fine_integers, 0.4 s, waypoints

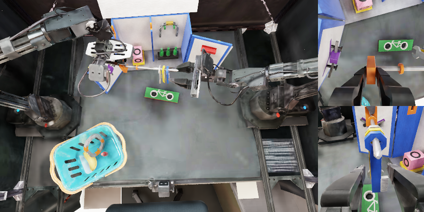R 93 -43 209, 21 96 -19, 98 -22 -2, 30. L 133 137 232, -4 -17 -99, -21 -96 17, 14. Camera -182 14 814, 25 -1 -97, -5 -100 -1
9276,-4287,20856,-15296,-12095,-12445,2962,13291,13655,23242,29531,-3262,-377,1359

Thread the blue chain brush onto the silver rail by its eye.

8766,-6781,21351,-15303,-12063,-12497,3056,13428,13725,23487,29464,-3108,-289,0
